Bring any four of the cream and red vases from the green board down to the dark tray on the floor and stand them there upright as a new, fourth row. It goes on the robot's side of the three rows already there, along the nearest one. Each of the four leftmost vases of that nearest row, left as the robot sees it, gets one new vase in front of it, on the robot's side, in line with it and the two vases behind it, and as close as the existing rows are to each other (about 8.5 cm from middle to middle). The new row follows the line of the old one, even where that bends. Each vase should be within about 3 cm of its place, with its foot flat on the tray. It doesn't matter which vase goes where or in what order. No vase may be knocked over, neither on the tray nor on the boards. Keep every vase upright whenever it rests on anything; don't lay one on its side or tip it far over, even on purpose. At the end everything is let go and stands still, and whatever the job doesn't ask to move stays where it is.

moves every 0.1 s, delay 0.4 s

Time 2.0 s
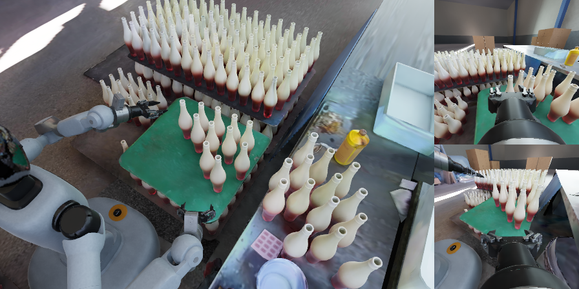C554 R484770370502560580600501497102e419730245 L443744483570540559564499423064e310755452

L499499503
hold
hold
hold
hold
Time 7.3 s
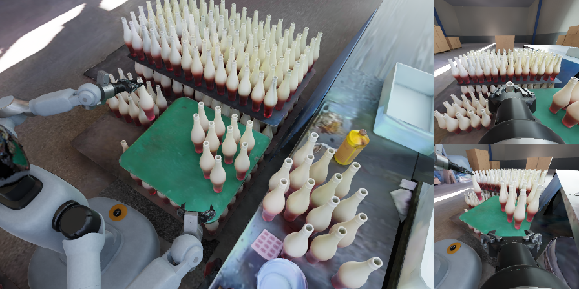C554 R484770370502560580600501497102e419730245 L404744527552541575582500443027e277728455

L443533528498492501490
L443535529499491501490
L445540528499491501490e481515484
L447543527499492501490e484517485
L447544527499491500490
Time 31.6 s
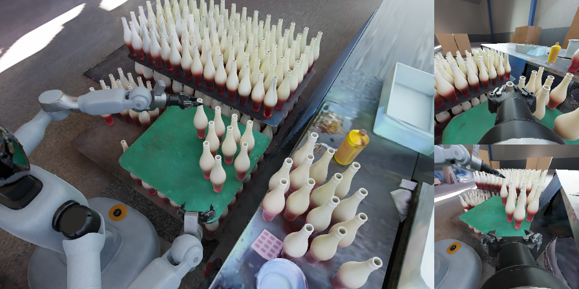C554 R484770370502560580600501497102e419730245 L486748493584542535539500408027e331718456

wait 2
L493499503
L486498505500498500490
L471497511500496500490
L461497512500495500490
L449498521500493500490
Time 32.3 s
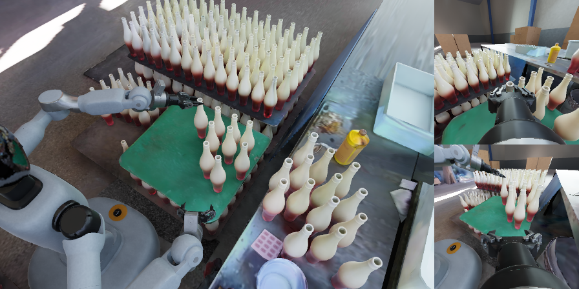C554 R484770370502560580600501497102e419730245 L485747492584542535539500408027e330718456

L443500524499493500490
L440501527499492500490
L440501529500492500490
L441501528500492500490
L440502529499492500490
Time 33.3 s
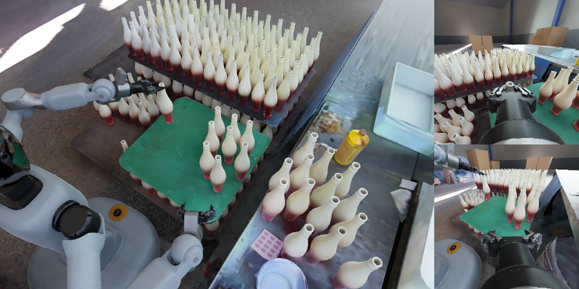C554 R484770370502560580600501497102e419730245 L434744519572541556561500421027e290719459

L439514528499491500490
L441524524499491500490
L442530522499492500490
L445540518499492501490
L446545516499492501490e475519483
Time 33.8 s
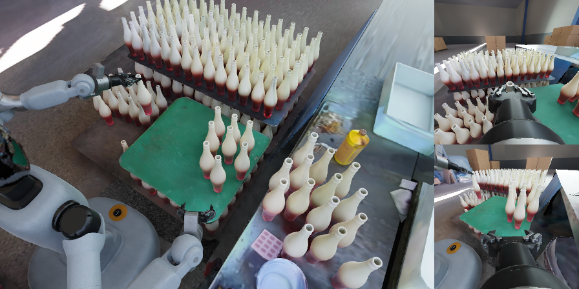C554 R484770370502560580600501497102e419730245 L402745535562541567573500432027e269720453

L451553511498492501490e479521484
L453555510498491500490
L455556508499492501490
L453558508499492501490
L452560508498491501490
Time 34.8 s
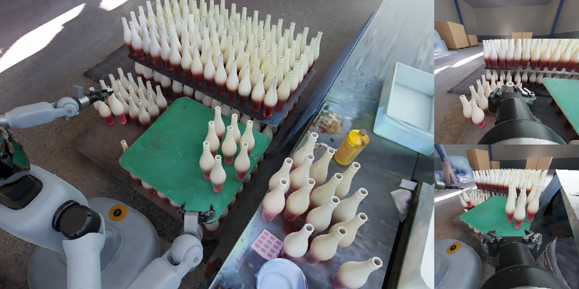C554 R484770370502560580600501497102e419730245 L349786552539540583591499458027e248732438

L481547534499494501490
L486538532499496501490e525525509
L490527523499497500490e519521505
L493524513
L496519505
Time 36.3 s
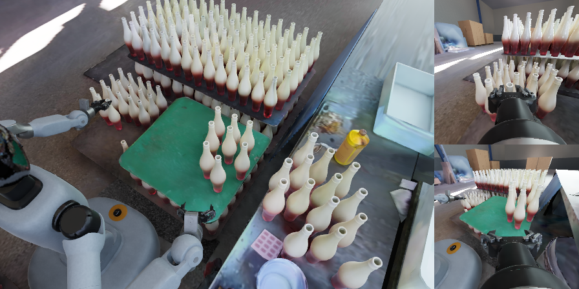C554 R484770370502560580600501497102e419730245 L328824574523540589597500475043e262752442

L499505498
L499503499
L500502499
hold
hold
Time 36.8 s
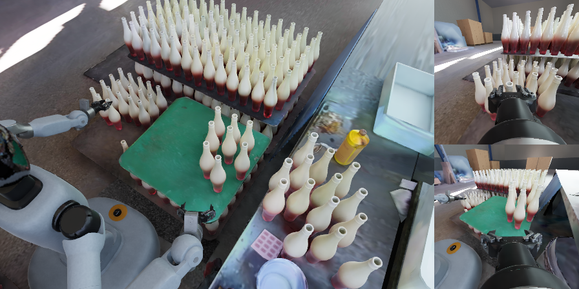C554 R484770370502560580600501497102e419730245 L328825574523541588597500475045e262751442

hold
hold
L499494496500501500518
L498488493500502500518
L499473484501505500512
L504461477501507499500
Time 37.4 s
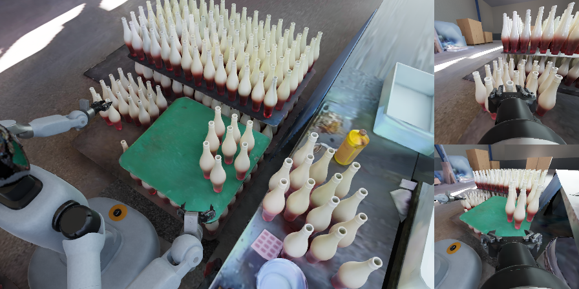C554 R484770370502560580600501497102e419730245 L328826573523542588597500475045e261751442

L518455466501510499500
L533454457500512499500
L546461452500512499500
L551467453501512499500e488497490
L554472452501513499500e493502492
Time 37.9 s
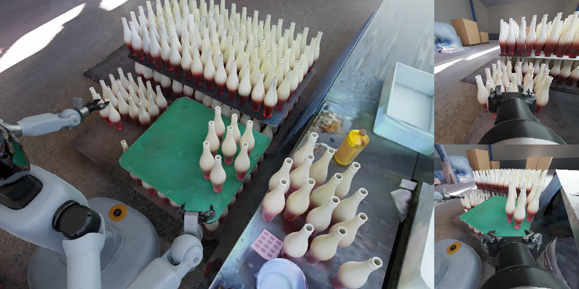C554 R484770370502560580600501497102e419730245 L327816565529542586595501468063e252745438

L550473453501511499500
L549473453500511499500
L551472453500512499500
L549470455501512499500
L550471454501512499500
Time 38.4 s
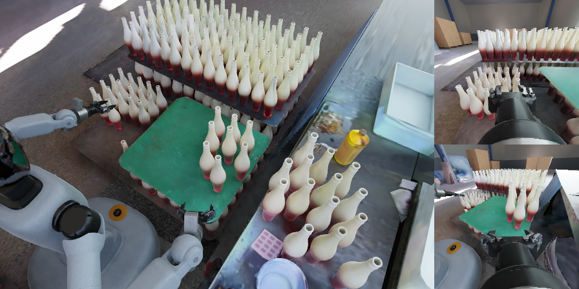C554 R484770370502560580600501497102e419730245 L350800542547542578586500449063e244740433

L552471453501512499500e509510505
L552470453501512499500e512513507
L550472453501512499500
L550472454501512499500
L550470454501511499500
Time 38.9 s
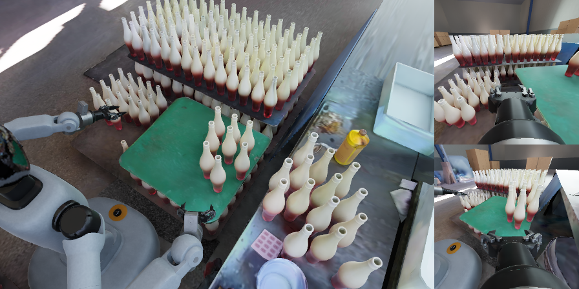C554 R484770370502560580600501497102e419730245 L375788518562543566573500432063e245739434

L550470454501511499500
L550470453501512499500
L549470454501512499500
L549470454501512499500e537506519
L549470454501511499500
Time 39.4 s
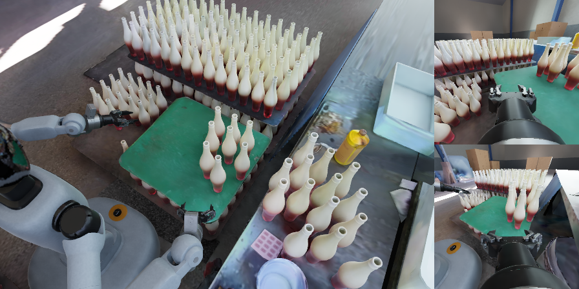C554 R484770370502560580600501497102e419730245 L400776494574543552558500418063e254744440

L549470455501511498500
L549471455501512498500
L548473458500511499500e546481519
L549474458501511500500e549475519
L550474460502511500500
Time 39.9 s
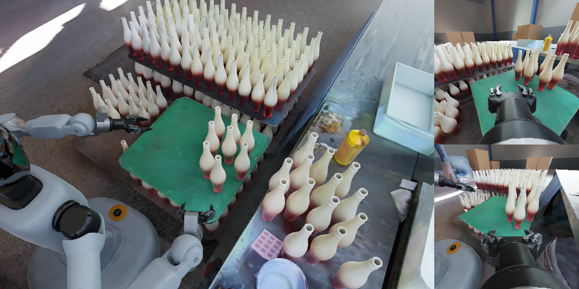C554 R484770370502560580600501497102e419730245 L425764470583542536539500408063e273746450

L551477460501510500500
L551479463501510500500
L551481465501510499500e550471504
L546486477500508499500e541468502
L540492485501507500500
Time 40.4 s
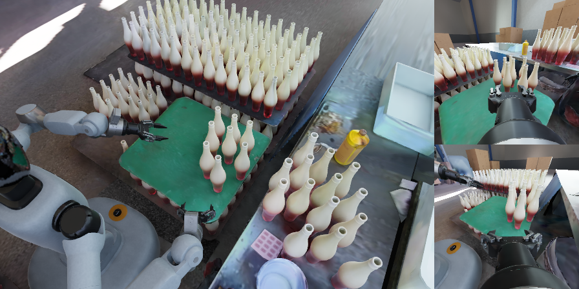C554 R484770370502560580600501497102e419730245 L451751446589542517519499402063e297739457

L530498496501504501500
L522500501501502500500
L511500504e506482501
L503499502e500483502
L500498503
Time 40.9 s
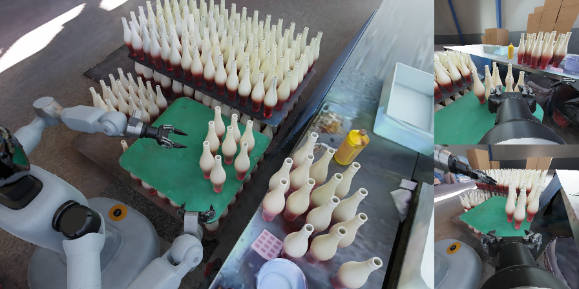C554 R484770370502560580600501497102e419730245 L474745430591542502502499400063e319730458

L500499502
L500498501
L500498502
L500498501
hold
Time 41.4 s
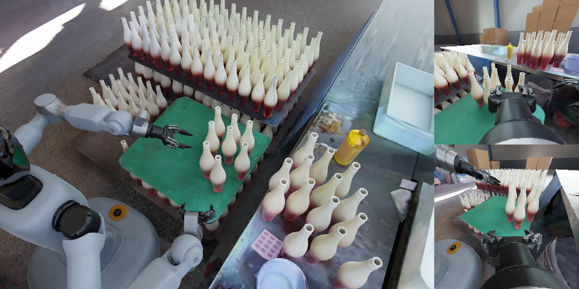C554 R484770370502560580600501497102e419730245 L478746431591541501501500400063e323725458

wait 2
L506502500
L512505500
L525512498e522488495
L535517498e531487492
L532517501
L527515503
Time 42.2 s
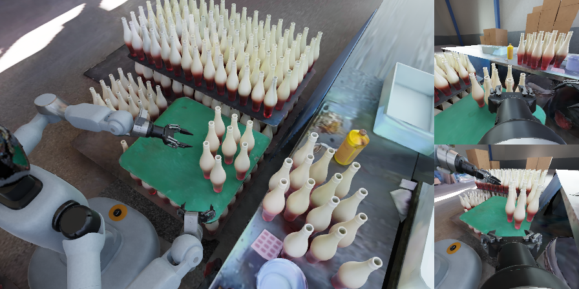C554 R484770370502560580600501497102e419730245 L479745431591541502502500400063e324725458

L518511503500500501485
L512509500499500501485
L506505501500500500460e505493498
L502504499500500500460e502493499
L500502500500500501461
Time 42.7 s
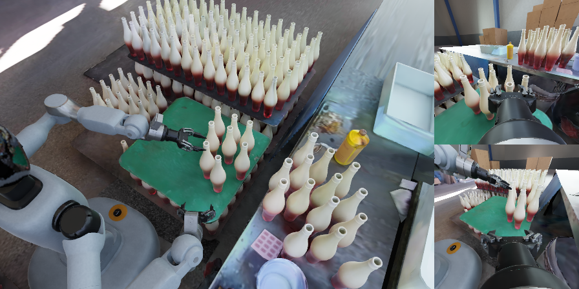C554 R484770370502560580600501497102e419730245 L493751430591541501501500400061e336722455

L500501499500500501473
L500501499500500500473
L500501499500500500473
L500496499
L500492499
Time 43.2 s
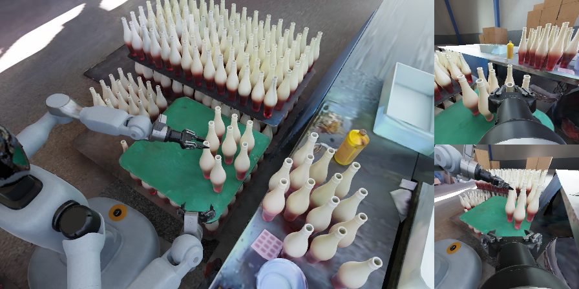C554 R484770370502560580600501497102e419730245 L496753431591541501501500400027e338721454

L498484501
L496476503
L497480503e495485502
L500489502e498489501
L501496499
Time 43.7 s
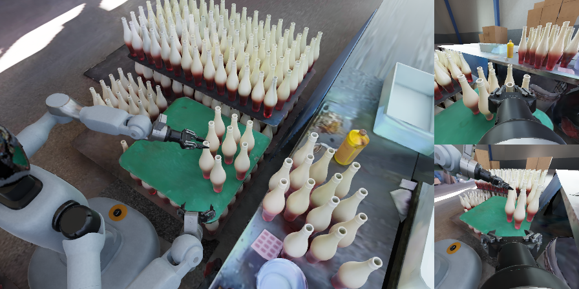C554 R484770370502560580600501497102e419730245 L495752431590543501501500400027e338720454

L501495499
L501494499
L501494499
L501496499
L500497499
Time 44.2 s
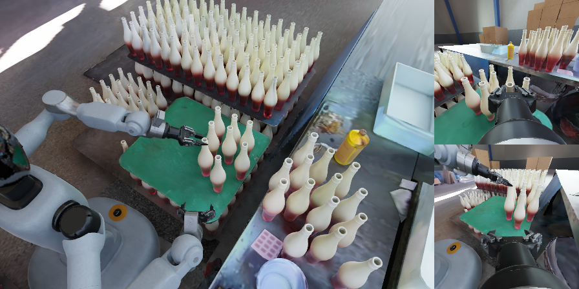C554 R484770370502560580600501497102e419730245 L494748432591542501502500400027e337716454

hold
hold
hold
hold
hold
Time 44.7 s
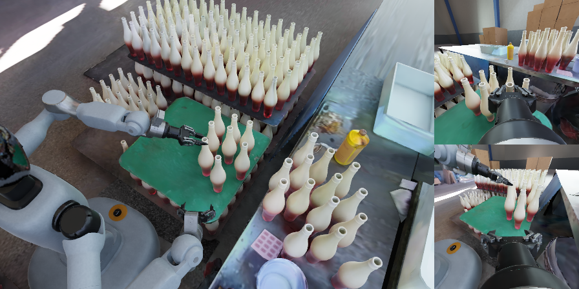C554 R484770370502560580600501497102e419730245 L494747431591542501501500400027e337716454

L494499505500499500490
L487499508500498500490
L473498519500495500490
L462498524500493500490
L450498532500491500490
L444498534500491500490
L443499538500490500490
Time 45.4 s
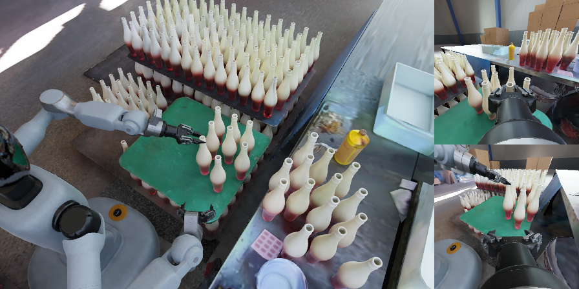C554 R484770370502560580600501497102e419730245 L490747434591542503504500400027e332716455

L444500540500490500490
L445501541500490500490
L445501544500490500490
L446501543500490501490
L445501544500490501490
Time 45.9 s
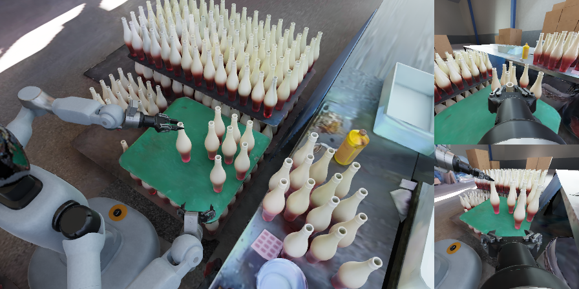C554 R484770370502560580600501497102e419730245 L464745454589541520522500402027e308716460

L446500544500490500490
L445498545500489500490
L446499545500490500490
L446499545500490500490
L445500547501489501490
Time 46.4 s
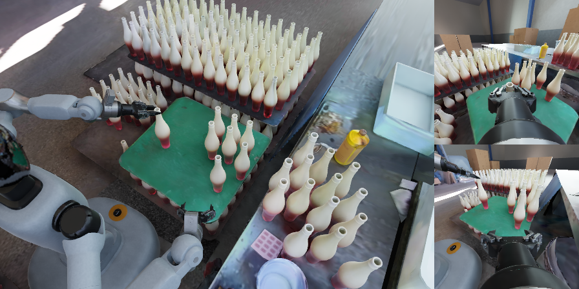C554 R484770370502560580600501497102e419730245 L435745478584542536540500408027e281717457

L445500545501489501490e466507481
L445505545500489500490e469509480
L445511547499489500490
L447523546499489501490
L448531544500489501490
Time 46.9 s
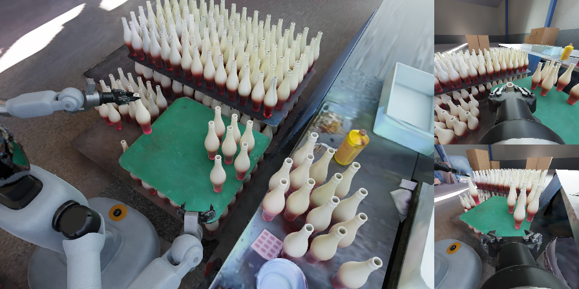C554 R484770370502560580600501497102e419730245 L406744502575541551556500417027e260718448

L453546538499489501490
L456554536499489501490
L463563529499489501490
L466567526498489501490e500523497
L470571522498489501490e504527500
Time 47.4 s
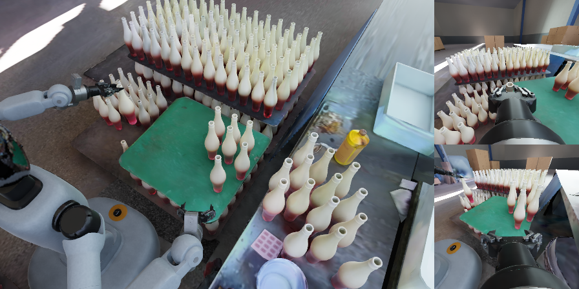C554 R484770370502560580600501497102e419730245 L379752524564540565571500430027e247722439

L471569522499489501490
L474569523499490501490
L473569526498489501490
L476567533499489502490
L478563539499489502490e527536510
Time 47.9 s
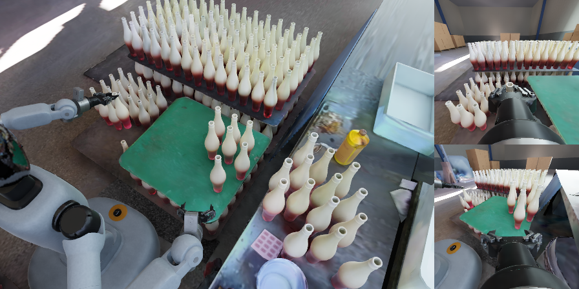C554 R484770370502560580600501497102e419730245 L362781539550540577584500445027e247731437

L484551539499491501490e528534508
L487540536499494501490
L492528527500497501490
L493523517
L496520507
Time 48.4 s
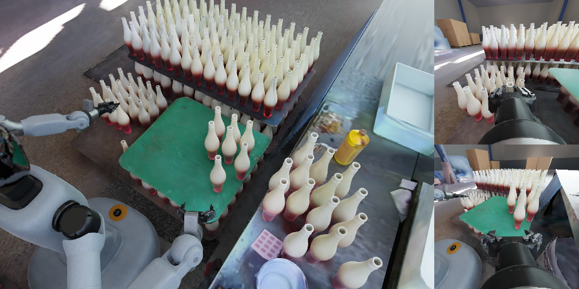C554 R484770370502560580600501497102e419730245 L351811555536541584592499461027e256743442

L498517502
L499513500
L500511499
L499507499500500501519
L500505498500500501519
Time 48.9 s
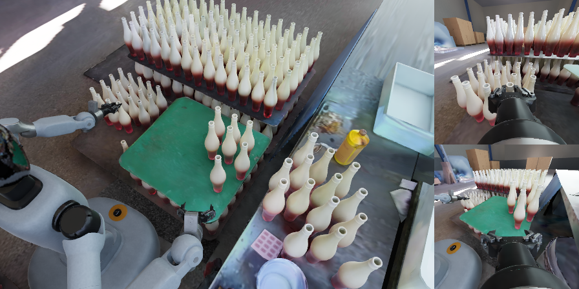C554 R484770370502560580600501497102e419730245 L349823565532541585594499465027e265750444

L500505498500500500517
L500506497499501501505
L500508496
L499508497
L499505498
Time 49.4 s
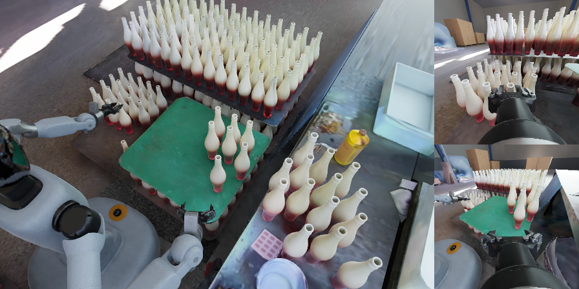C554 R484770370502560580600501497102e419730245 L348824566532540586594499465043e266751444

L500504498
L500503498
L501502498
L501501499
hold
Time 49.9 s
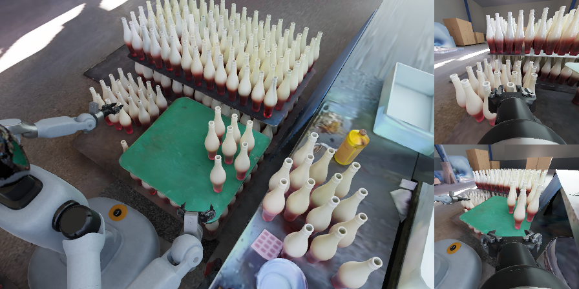C554 R484770370502560580600501497102e419730245 L348825566532541585594500465045e266751444

hold
L500496497500500500518
L498491494500500500518
L493479488500499500512
L491469484
L493458478
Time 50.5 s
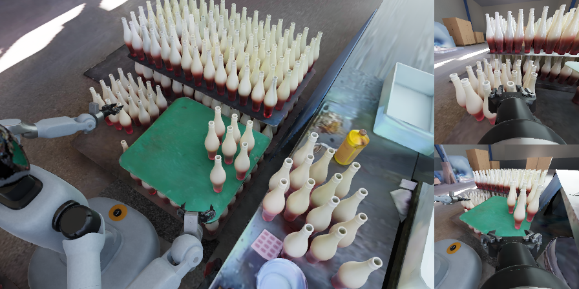C554 R484770370502560580600501497102e419730245 L349826565532542585593500464048e265751444

L493454474
L494458476
L497464479e478490485
L498474485e484495488
L497482490
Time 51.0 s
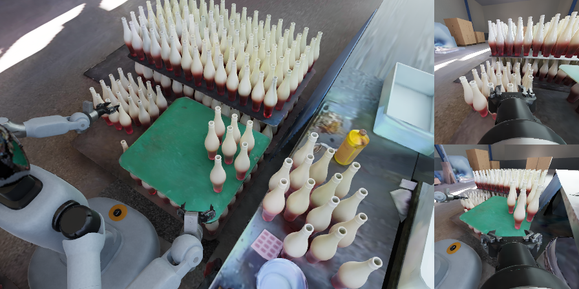C554 R484770370502560580600501497102e419730245 L344814556531543585594501465063e256745441

L497491496
L498496499
L498498501
L498498502
L497498502
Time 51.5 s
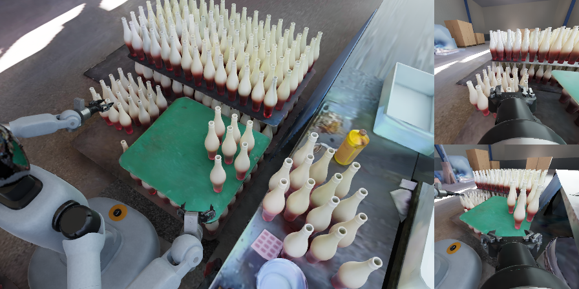C554 R484770370502560580600501497102e419730245 L343801548532542585594500465063e247740435

L497498502
L498498502
L499499501
hold
hold
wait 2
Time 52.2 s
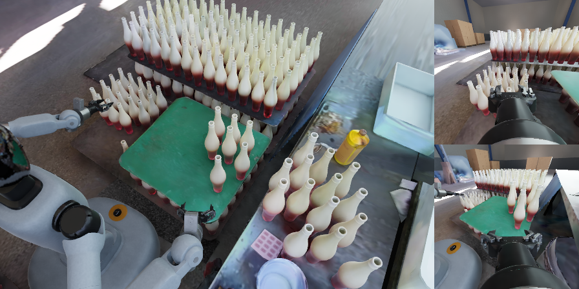C554 R484770370502560580600501497102e419730245 L342800548532542585594500465063e246740435

hold
hold
hold
hold
hold
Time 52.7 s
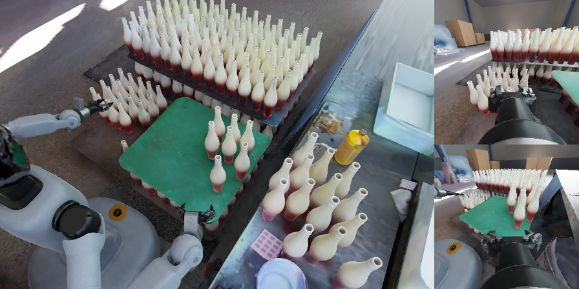C554 R484770370502560580600501497102e419730245 L342800548532542585594500465063e246740435

hold
hold
hold
hold
hold
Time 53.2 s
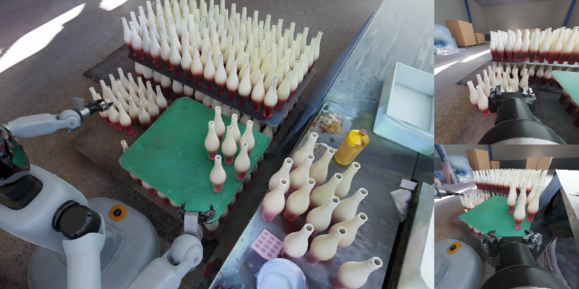C554 R484770370502560580600501497102e419730245 L342800548532542585594500465063e246740435

done
